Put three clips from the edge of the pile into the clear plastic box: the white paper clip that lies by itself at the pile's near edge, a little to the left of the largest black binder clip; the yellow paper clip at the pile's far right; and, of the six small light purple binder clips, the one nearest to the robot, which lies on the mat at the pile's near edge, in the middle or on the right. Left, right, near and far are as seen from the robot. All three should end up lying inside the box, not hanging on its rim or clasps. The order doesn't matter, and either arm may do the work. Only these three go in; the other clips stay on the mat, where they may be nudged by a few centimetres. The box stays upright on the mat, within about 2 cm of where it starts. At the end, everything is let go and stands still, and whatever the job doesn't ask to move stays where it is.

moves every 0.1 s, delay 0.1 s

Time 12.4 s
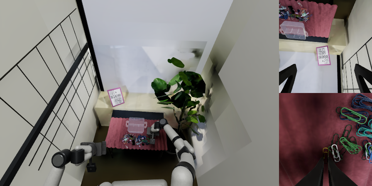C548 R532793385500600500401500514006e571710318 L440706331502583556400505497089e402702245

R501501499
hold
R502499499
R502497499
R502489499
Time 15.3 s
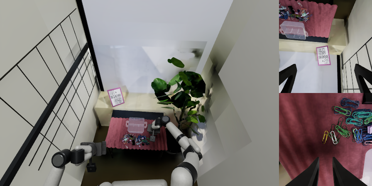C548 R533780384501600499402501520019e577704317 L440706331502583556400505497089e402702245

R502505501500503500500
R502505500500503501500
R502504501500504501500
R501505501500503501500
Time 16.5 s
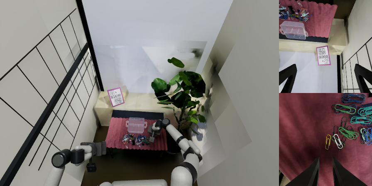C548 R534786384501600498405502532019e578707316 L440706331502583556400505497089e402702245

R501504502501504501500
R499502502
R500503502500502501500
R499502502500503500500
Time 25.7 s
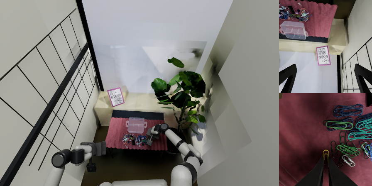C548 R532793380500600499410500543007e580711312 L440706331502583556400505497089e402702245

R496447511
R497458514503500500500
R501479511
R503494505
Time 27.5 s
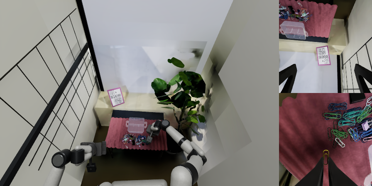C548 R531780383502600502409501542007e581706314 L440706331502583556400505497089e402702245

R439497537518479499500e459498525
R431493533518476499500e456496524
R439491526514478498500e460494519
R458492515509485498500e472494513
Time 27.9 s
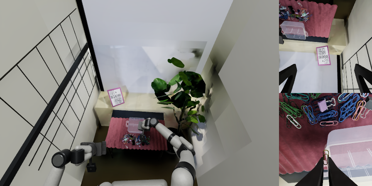C548 R511779397501597525402497517007e568705321 L440706331502583556400505497089e402702245

R479496505504493500500e488497505
R494501499
R502503499
R501503498
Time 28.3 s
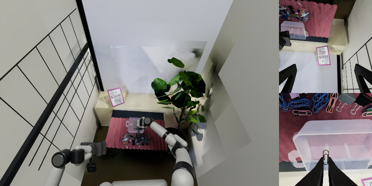C548 R503777399499595531400497508006e562704324 L440706331502583556400505497089e402702245

R500503498
R500502498
hold
hold
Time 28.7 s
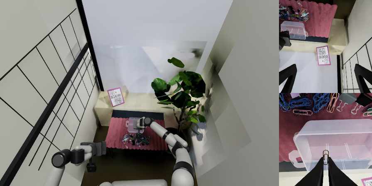C548 R503777400499595531400497508006e562704323 L440706331502583556400505497089e402702245

R499501499
hold
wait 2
R501505499500499500494
R504510498500500500494
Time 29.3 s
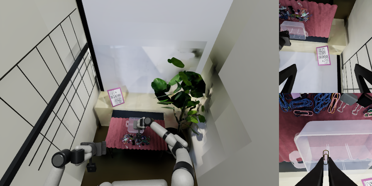C548 R503777399499595532400497507006e562704323 L440706331502583556400505497089e402702245

R504518501499500499494
R503525505
R500524506
R494518506
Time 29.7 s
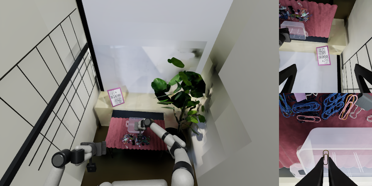C548 R506785400501595531400499506006e559705324 L440706331502583556400505497089e402702245

R495510505
R497506503
R497502501500501501514
R498500501500501501512
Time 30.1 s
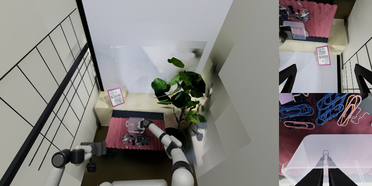C548 R505789402500595531400499506007e554706324 L440706331502583556400505497089e402702245

R499499501500501501510
hold
hold
hold
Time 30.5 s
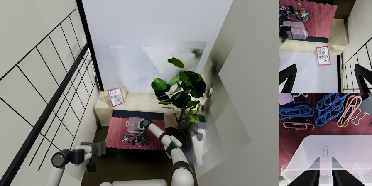C548 R505789402500595531400499506017e554706324 L440706331502583556400505497089e402702245

R500494501
R500488500
R500477501
R503472501
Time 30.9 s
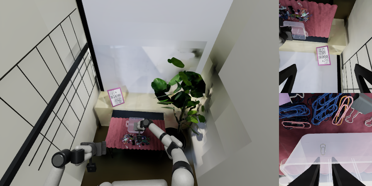C548 R504787401499595530400497507017e556706324 L440706331502583556400505497089e402702245

R504462499501500499508
R503458494501500499508
R504475495
R506492500
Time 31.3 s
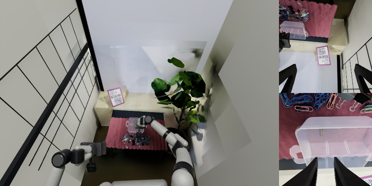C548 R503772400498595531400495506024e562702324 L440706331502583556400505497089e402702245

R504501500
R504503499
R503503499
R503502499
R503502499
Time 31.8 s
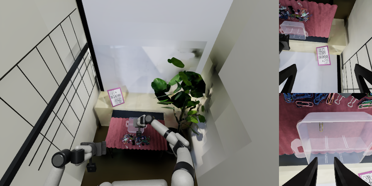C548 R503771400498595532400496506024e563701324 L440706331502583556400505497089e402702245

R502501500
hold
hold
hold
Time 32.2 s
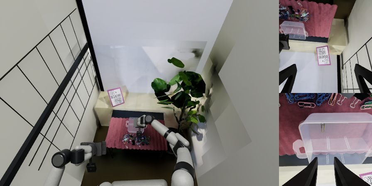C548 R504771400499595531400497506024e563701324 L440706331502583556400505497089e402702245

hold
R497504493499496499500e500499500
R491514474495485498500e500498500
R486525450489472496500e500498499
R491530433485466495500e500497499
R500528428483466495500e501495499
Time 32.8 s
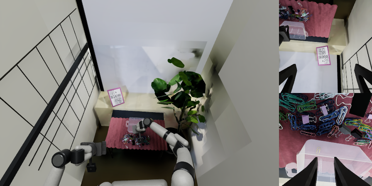C548 R501780385497598520402501480024e563701324 L440706331502583556400505497089e402702245

R508521434483472496500e502495499
R510510459489483497500e502496499
R504500486496493499500e501498500
R498496498
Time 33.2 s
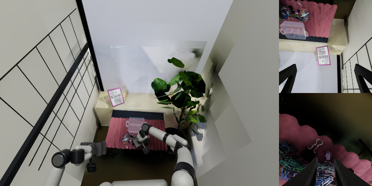C548 R505789363501600500413501450024e563700323 L440706331502583556400505497089e402702245

R496496500
R496496500
R497496500
R497497500
R498498500
R498498500
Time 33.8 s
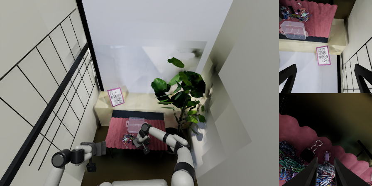C548 R505788362501600500414501449024e563700323 L440706331502583556400505497089e402702245

R499498501
R499499501
hold
hold
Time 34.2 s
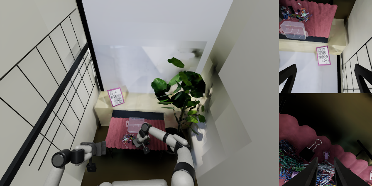C548 R505788362501600500414500448024e563699323 L440706331502583556400505497089e402702245

hold
R499502500
R498504500
R498505501
R496505500
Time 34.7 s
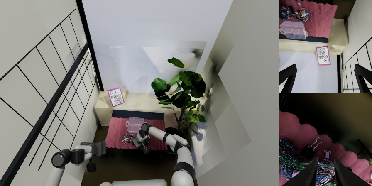C548 R504788363501600501415501448024e563700323 L440706331502583556400505497089e402702245

R497506499
R498507499
R498506500
R499505499
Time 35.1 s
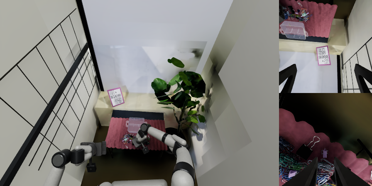C548 R503789364501600501415501448024e562701323 L440706331502583556400505497089e402702245

R499503498
R500502499
R500502499
R500502499
R500502499
R500502499
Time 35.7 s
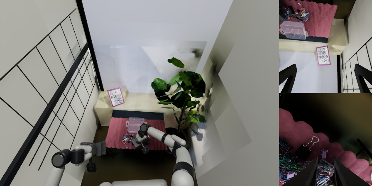C548 R503790364501600501415501448024e561701323 L440706331502583556400505497089e402702245

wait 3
R502501499
R504501499
R503502499
R503504499
R501504499
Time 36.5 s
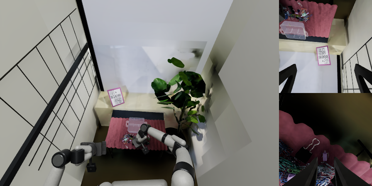C548 R503790363501600500414501448024e561701323 L440706331502583556400505497089e402702245

R501504499
R500504500
R500504500
R500504501
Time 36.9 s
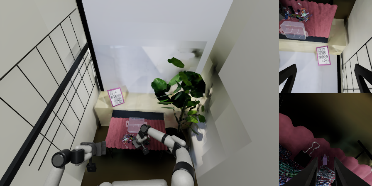C548 R504792363501600500415501448024e561702323 L440706331502583556400505497089e402702245

R499503501
hold
hold
hold
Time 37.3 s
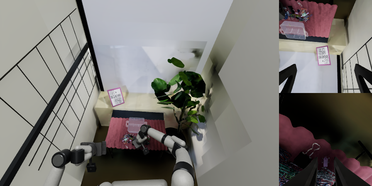C548 R504793363501600500415501448024e561703323 L440706331502583556400505497089e402702245

hold
R500500500500500500476
R500501499500500500476
R502500500500500500489
hold
